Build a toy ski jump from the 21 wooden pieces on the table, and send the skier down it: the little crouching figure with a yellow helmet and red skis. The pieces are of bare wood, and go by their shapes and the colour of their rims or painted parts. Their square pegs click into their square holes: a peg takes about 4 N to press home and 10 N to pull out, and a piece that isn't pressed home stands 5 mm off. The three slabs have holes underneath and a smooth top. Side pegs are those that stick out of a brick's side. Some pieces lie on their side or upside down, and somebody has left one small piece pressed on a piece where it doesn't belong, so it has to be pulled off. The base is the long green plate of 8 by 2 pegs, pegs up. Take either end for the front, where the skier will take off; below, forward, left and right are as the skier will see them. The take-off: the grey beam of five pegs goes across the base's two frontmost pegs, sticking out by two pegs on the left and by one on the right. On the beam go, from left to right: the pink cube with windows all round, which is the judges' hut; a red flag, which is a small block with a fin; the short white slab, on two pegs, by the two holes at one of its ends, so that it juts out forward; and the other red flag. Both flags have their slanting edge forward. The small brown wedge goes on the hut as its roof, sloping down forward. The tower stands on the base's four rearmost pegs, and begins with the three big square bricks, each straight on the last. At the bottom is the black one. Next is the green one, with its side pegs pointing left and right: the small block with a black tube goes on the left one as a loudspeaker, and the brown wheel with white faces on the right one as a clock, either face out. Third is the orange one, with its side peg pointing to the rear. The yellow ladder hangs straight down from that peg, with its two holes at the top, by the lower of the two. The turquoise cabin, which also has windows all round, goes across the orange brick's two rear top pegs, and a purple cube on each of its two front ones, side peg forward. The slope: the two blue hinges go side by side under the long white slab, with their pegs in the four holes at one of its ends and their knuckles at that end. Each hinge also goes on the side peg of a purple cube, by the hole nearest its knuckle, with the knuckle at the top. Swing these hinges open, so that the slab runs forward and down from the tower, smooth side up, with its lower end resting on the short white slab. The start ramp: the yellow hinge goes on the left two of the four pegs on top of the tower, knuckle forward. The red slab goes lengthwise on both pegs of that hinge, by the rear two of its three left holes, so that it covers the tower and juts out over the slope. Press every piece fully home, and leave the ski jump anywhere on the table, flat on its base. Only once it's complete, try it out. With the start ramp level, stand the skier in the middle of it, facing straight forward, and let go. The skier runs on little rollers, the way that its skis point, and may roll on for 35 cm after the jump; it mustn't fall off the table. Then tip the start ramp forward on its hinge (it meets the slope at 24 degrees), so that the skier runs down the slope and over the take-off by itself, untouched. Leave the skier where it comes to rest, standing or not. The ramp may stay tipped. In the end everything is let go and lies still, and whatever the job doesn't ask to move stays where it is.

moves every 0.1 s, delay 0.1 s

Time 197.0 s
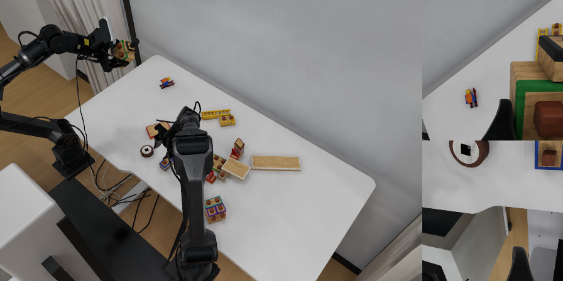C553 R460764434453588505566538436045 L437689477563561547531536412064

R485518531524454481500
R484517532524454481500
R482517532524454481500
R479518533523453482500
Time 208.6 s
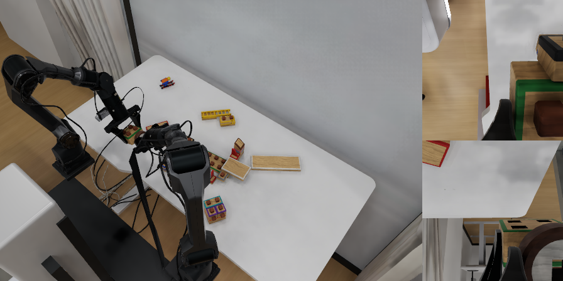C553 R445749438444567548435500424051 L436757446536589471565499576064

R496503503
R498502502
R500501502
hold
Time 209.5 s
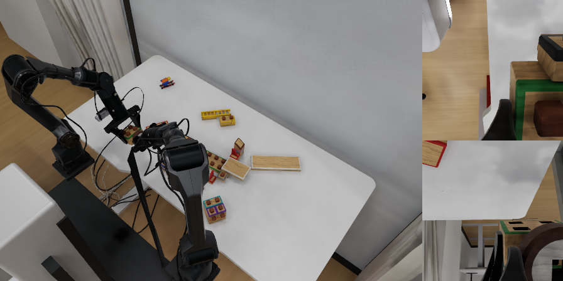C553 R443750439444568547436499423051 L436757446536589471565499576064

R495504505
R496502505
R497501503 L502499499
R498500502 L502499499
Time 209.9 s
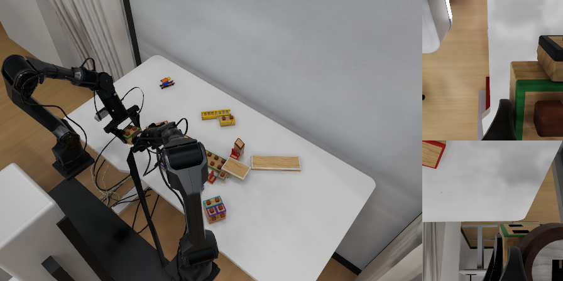C553 R442751439444569546436499423051 L435757447535589471564499577064

R498500502 L503498499
R498500502 L502498499
R498500502 L502499499
R498500502 L502499499
R498500502 L502499499
R502497498 L502499499
R507493495 L502498499
R508493495 L502498499
R508494495 L502499500
R506496496 L500500502
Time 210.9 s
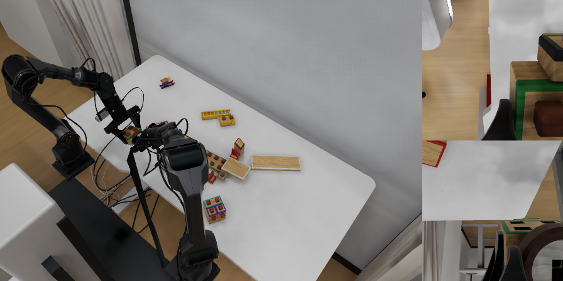C553 R443750439444568547436500423051 L436757446536588470564500577064

R505497496 L499500503
R505498496 L499500503
R504498496 L499500503
R504498497 L499501502
R504498497 L499501502
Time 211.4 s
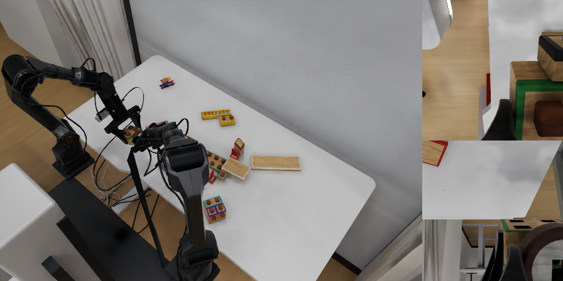C553 R444749439444568547436500423051 L436757446536588470564500577064

R503499497
R501500498
hold
hold
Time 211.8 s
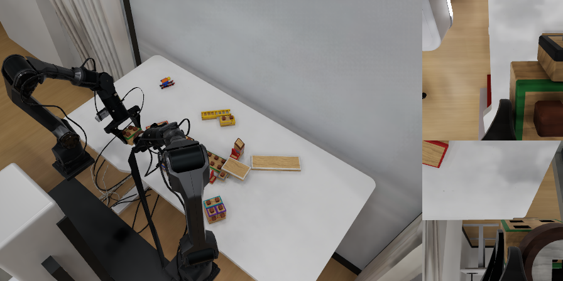C553 R444749438444568547436500424051 L436757446536588470565500576064

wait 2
R499501500
R497502501499501500490
R496503501
R496503502
R497502503
R498502503
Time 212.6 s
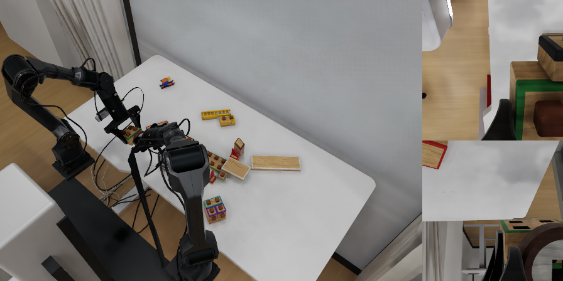C553 R444749438444568547435498424051 L436757446536588470565500576064

R498502503
R498502503
R498502503
R498501503
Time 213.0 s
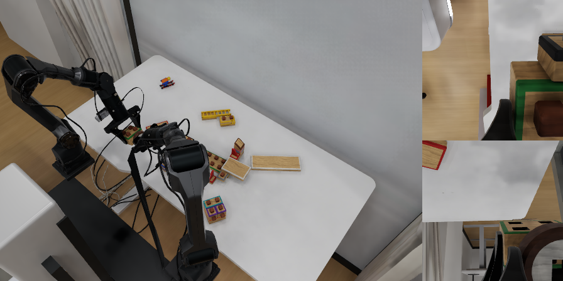C553 R444749438444569547435498424051 L436757446536588470565500576064

R499501502
hold
hold
hold
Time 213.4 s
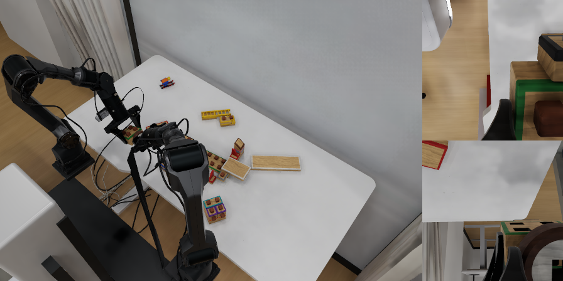C553 R444750438445569547435499424051 L436757446536588470565499576064

hold
R499501501
R497501502
R495502504
R494503505
R496503504
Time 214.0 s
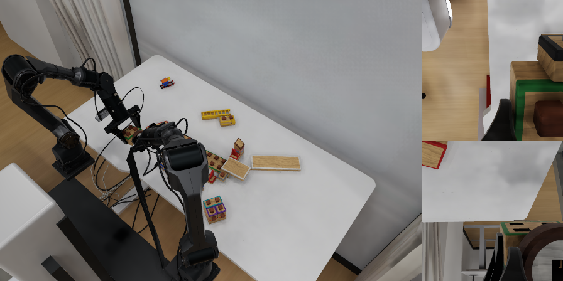C553 R443750439445569547435499424051 L436757446536589470565499576064

R498502502
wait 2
R496503501 L502497498499500499490
R493504502499500501490 L505496496498499498490
R492505501 L507494494497499497490
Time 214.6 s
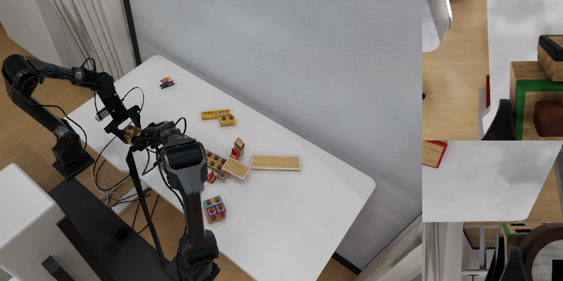C553 R442751440445569547435500424051 L436757446536589471564499577064

R492505499 L508492492496499497490
R492505497498499501490 L509491491495499496490
R491505497 L510490490495499496490
R491505496498498501490 L510489490495499496490
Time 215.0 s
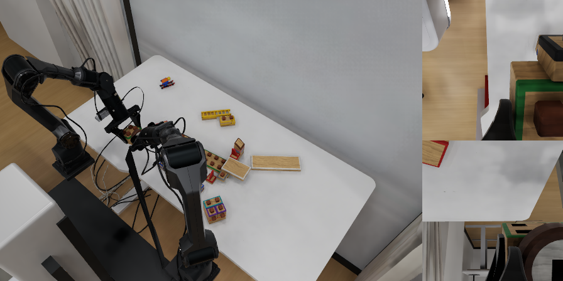C553 R441751441445569548435500424051 L436757446536588471564499577064

R491505496498498501490 L511489490494498496490
R491505496498498501490 L511489490494498496490
R491505496498498501490 L510489490494498496490
R494504497 L506493493496498498490
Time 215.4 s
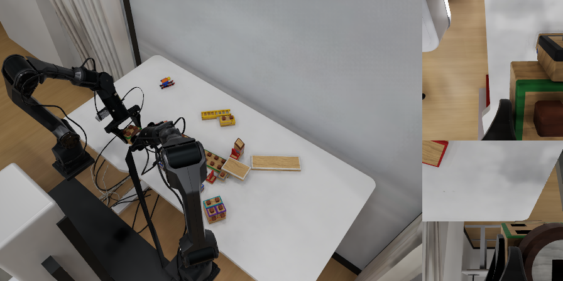C553 R441751441445569548435500424051 L436757446536588471565498576064

R497502498499499501490 L502497496498499500490
R498501498 L501498497499499500490
R499501499499500501490 L499500499499499501490
R499501499
R499501499
R499501499
R499501499
R499501498
R499501498
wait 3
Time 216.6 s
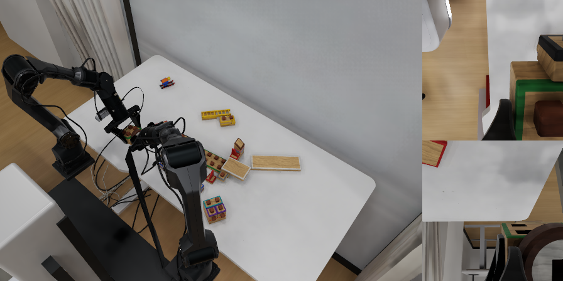C553 R441751441445569547435500424051 L436757446536589471564499576064

hold
hold
R500501499500500500515
R500500499500500500515
R500500499500500500512
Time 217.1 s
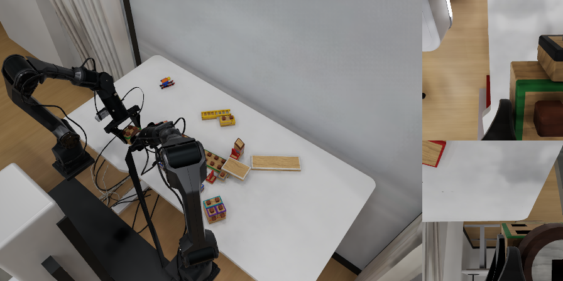C553 R441751441444568547435499424058 L436757446536588470564500577064

hold
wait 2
R504495497
R507491494
R517483489503497496500
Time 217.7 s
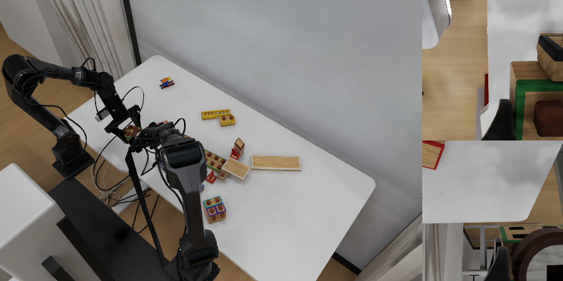C553 R441751440444569547435499424065 L436757446536588470563500577064

R525476485506495493500
R534481487513490484500 L502500502502504500490
R538490490520485476500 L504500504503507500490
R539498494524481469500 L511499509506514501490
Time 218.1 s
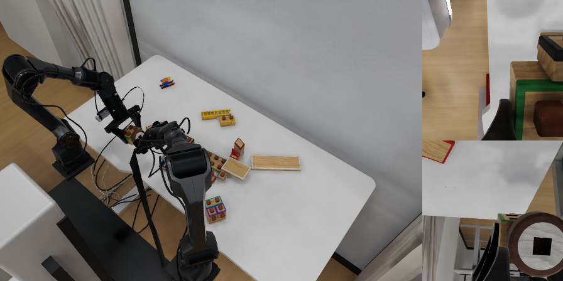C553 R448746435447570548441510420065 L437757446536588470565499576064

R540502498526480465500 L515499513509521501490
R540502501526479464500 L523500519512530502490
R539501502525478463500 L528502522514536502490
R538500502524478462500 L534505524516540502490
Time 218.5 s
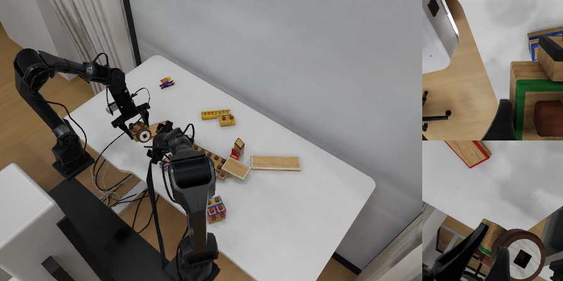C553 R458747432459573554471546416065 L443756451528591471582493557064

R537499502523478461500 L537507524517542503490
R536498502522477460500 L541510523517543503490
R536497501520477460500 L543512522517543503490
R535495501519477459500 L545516520518542503490
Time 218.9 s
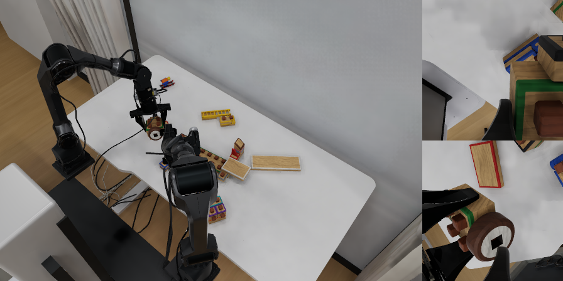C553 R468749431473574562515567427065 L457759458513597478599489512064

R534494500518477459500 L547519518518542504490
R533492500517477458500 L545524514517538504490
R532491500517477458500 L542528512516535503490
R531489500515477457500 L528533508511524502490
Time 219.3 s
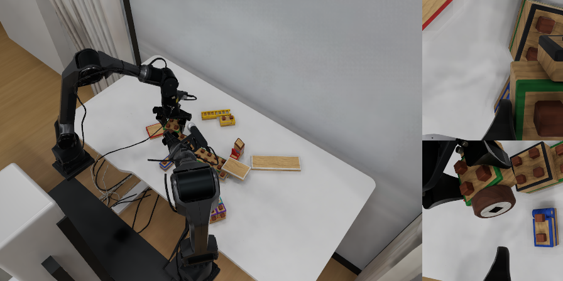C553 R478749429485571569561561450065 L473767463502600492594495465064

R531488500514478457500 L517535507508515501490
R530488499513480459500 L510528506504507499490
R528488499512482462500 L508520506503503498490
R523488499510485467500 L506509505502501497490
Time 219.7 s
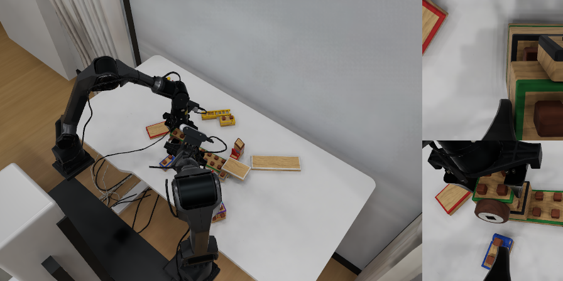C553 R485748427496566575591533476065 L477778463497600498586502449064

R519487500508487471500 L504503504502501497490
R515488502507491478500 L503500504502501498490
R512489503506494484500 L502500503
R510491503505497491500 L501500503
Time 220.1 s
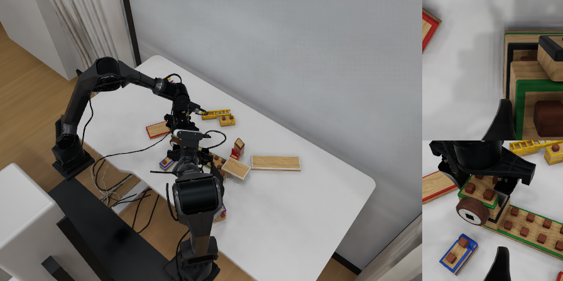C553 R490747426501562578599507493065 L478780464498600498586501449064

R508491503504499494500 L501500503
R506492504504500496500 L501500502
R506492504504500497500
R505492504504501498500
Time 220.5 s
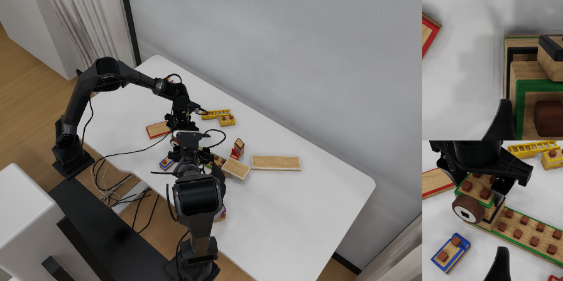C553 R490746426502561579600503495065 L478780464499600499586501448064

R505493504503501498500
R504494503503501498500
R503496502
R502497502
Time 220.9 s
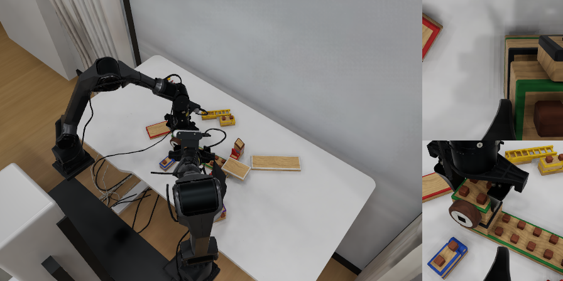C553 R491745426503559581600501495065 L478780464499600500586501448064

hold
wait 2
L500501500
L500503500501500499490
L500504500
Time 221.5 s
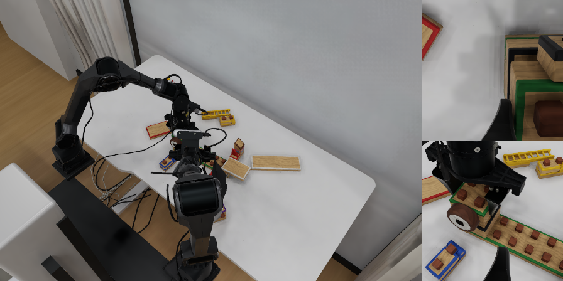C553 R492745427504558581600501495065 L478780464499600500585501448064

L500504500
L501502500
hold
hold
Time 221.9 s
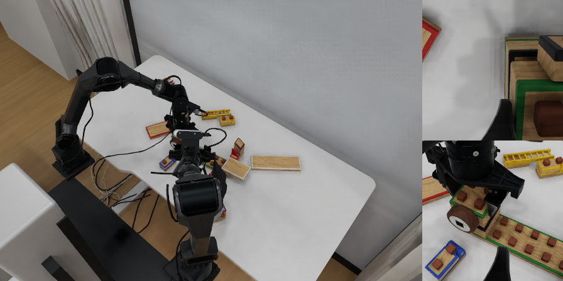C553 R492745426504558581600501495065 L478781464500600500585501447064

hold
L500503500
L500505500
L500507500
L499508500
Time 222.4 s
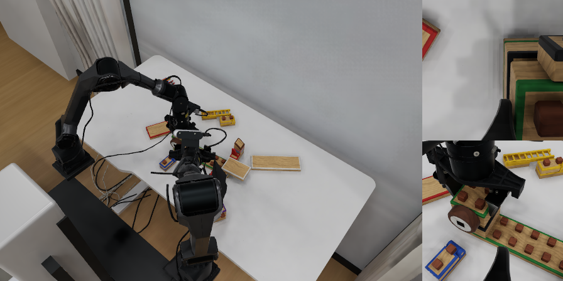C553 R492745426504558581600501495065 L478781465500600501585500448064

L499507500
L499505500
L499504500
L499503500
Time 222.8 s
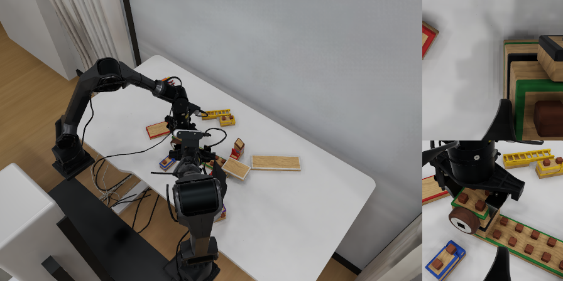C553 R492744427504558581600501495065 L478782465500600501585500448064

L499503500
L499503500
L499502499
hold
hold
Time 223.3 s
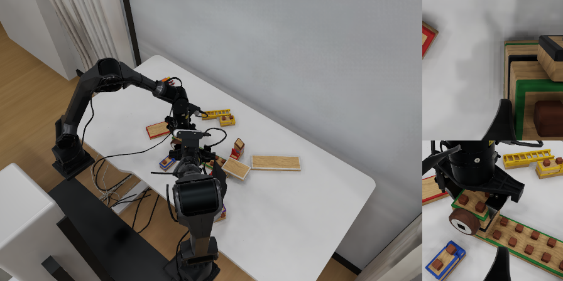C553 R492744427504558581600501495065 L478783465500600501585500448064

L495509498499500502490
L490519497499500504490
L486523496498500506490
L481528495498501508490
L478531493497501509490
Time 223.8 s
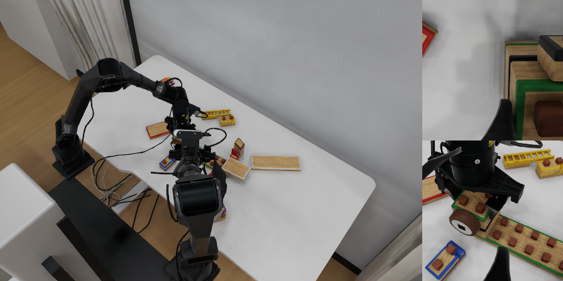C553 R492744427504558581600501495065 L478784465500600501586500448064

L475534492497501511490
L474536492496500511490
L471539491496501512490
L469540490496501513490
L467539490496501514490
L466539490496500514490
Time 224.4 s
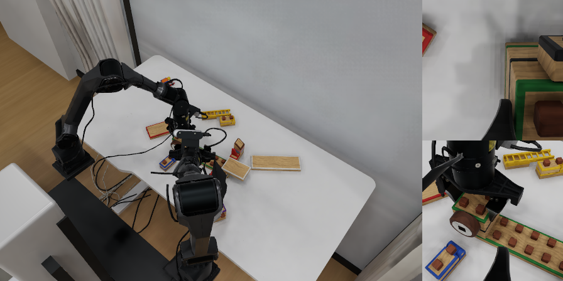C553 R492744427504558581600501495065 L478785465500600501586501448064

L466539490496501514490
L479525494497501509490
L490511497499501504490
L496505499499501502490
L502497501500500499490
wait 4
R497502502498499502460 L499500500500501500523
R494504505496499505460 L499500500500501500523
R487513510491498510465 L499494500500500500519
R481521513486497514484 L500488500
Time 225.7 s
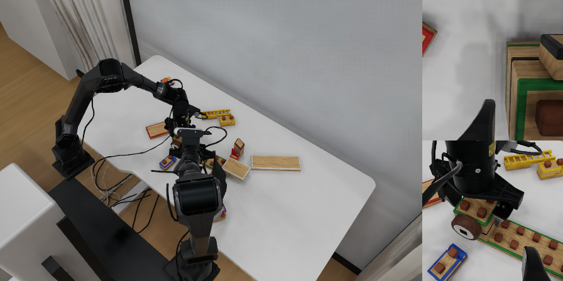C553 R491744428502559580600503494025 L478785464499600501586501448084

R480532513477499517495 L500473500
R482540512471500519500 L500460501
R494546505465505517500 L488448505501506496500
R504549498461509514500 L477442510502511491500
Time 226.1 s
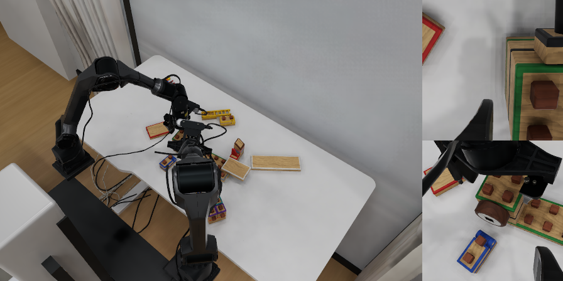C553 R486753434490575565597521491015 L477778465500600501585500448085

R521549488459514507500 L462452513503515489500
R532546482458516503500 L454466514505516488500
R539542478462518498500 L458479511506515489500
R542539476466519495500 L466485508506513489500
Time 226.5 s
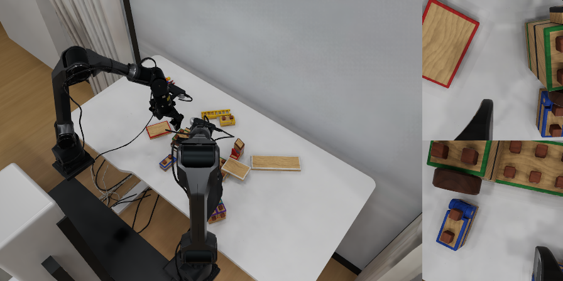C553 R492767434489595530592522466015 L464763468511599503576494435085

R535536478474516493500 L478489505505510491500
R529534481480512494500 L486492503504507493500
R517528486487507496500 L495495502503504496500
R509522490492503497500 L500496502501501497500
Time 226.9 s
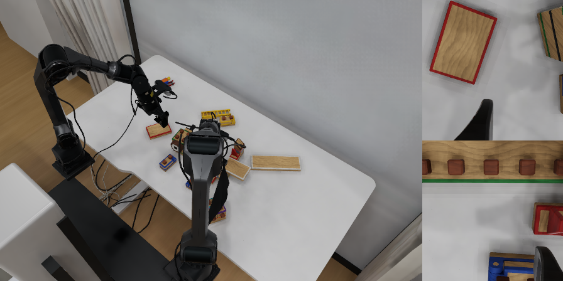C553 R503779429497600506585505447015 L456760469519598506568491427085

R504513492495501498500 L502497502
R502507494497500499500 L502497502
R501503495 L502497501
R501502495 L502497501
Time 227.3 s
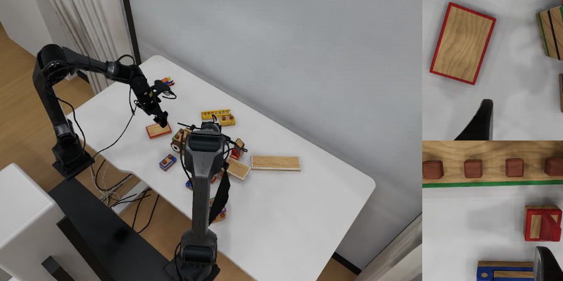C553 R504782428499600502584502446015 L456760469521598506567491426085

R501502495 L501498501
R501502495
R501503495
R501502496
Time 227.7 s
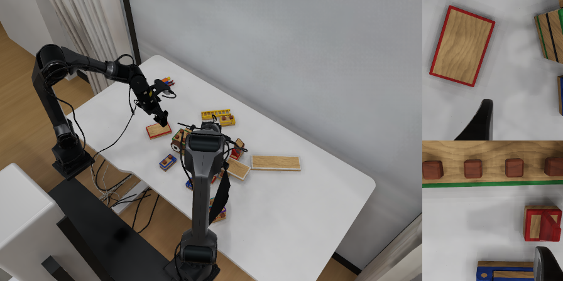C553 R504783428499600502584502446015 L456759470522597506567490426085

R500502497
R500501497
R500501497
R500501498
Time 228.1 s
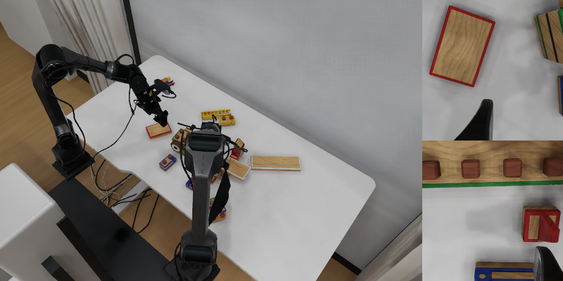C553 R505783427499600501584501446015 L456759470522597506567490426085

R500501498
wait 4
R500506499
R500512499
R501519499
R501522501500500499500
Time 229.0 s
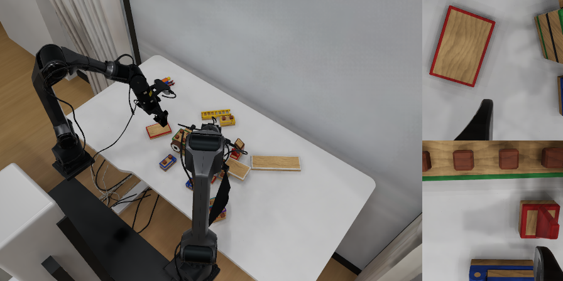C553 R505785426499600499584500446015 L456759470522597506567490426085

R501520504
R501517505
R500512506
R499508507503500500500
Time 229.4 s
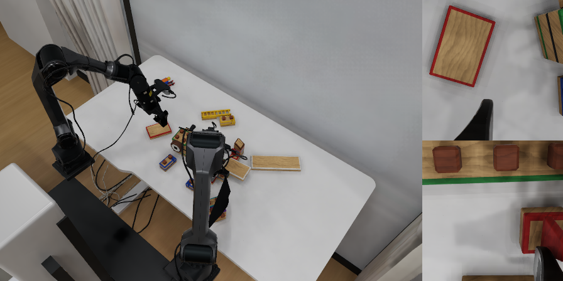C553 R505792424500600496584498446015 L456759470522597506567490426085

R499503506503500500500
R499501506503500500500
R499500505
R499500504
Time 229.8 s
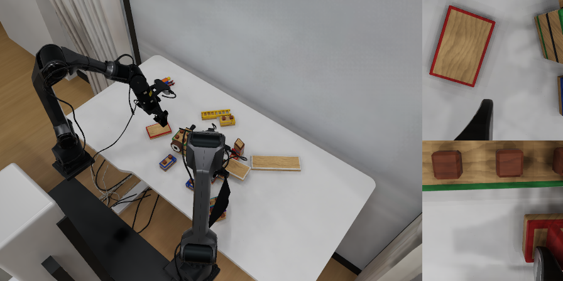C553 R505794425500600497584499446015 L456759470522597506567490426085

R499500504
R499500504
R499499504
R499499503
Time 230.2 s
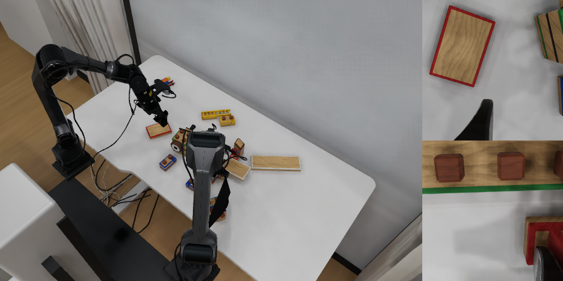C553 R505794426500600499584499446015 L456759470522597506567490426085

R499500501
hold
R500500501500500500485
R500500500500500500485
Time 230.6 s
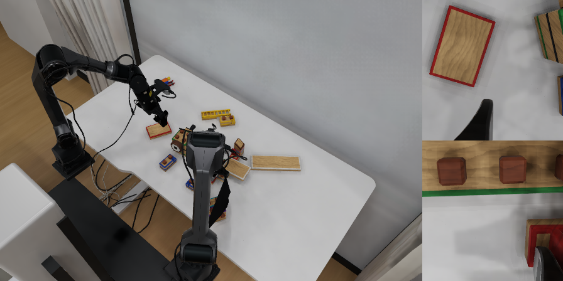C553 R505794426500600499584500446010 L456759470522597506567490426085

R500500500500500500496
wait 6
R500494502
R499489504
R501477509500495500496
R502466513501490500496
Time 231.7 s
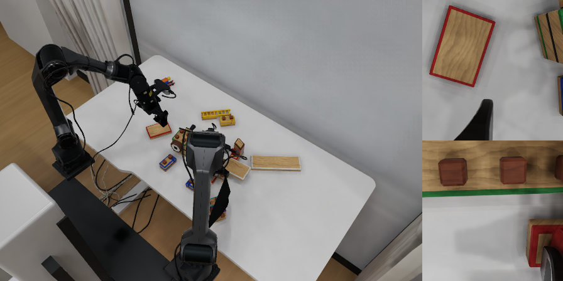C553 R505793427500600499584500446005 L456759470522597506567490426085

R505464511501477500496
R507468507500467500496
R510475502500460499496
R512479499500458499496
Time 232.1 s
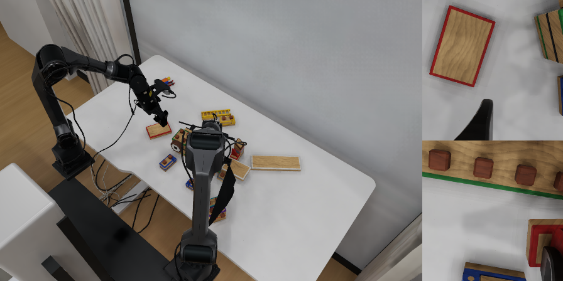C553 R506783430500600500595500469005 L456759470522597506567490426085

R513481498500457499496
R513483498500456499496
R513483497500456499496
R513484497501456499496
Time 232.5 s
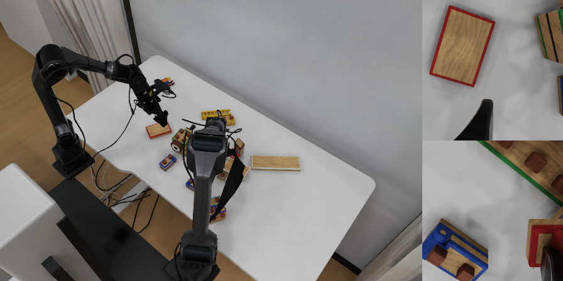C553 R509779429499600499599501516005 L456759470522597506567490426085

R514485497501456499496
R514487496500456499496
R513492494499458499496
R512495494499461499496
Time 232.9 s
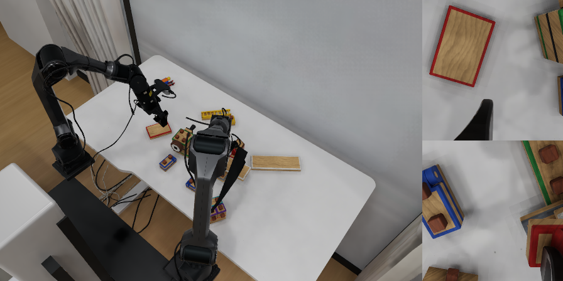C553 R513776428499600500580500561005 L456759470522597506567490426085

R510504495500469499496
R508513495500476499496
R506516497500485499496
R504517499500492499496
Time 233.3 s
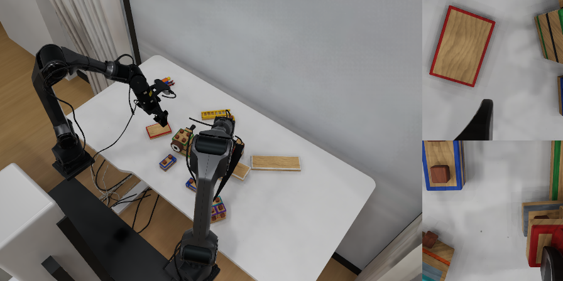C553 R515777426499600499556501583005 L456759470522597506567490426085

R503512499500497499496
R503506499
R503502500
R503501500
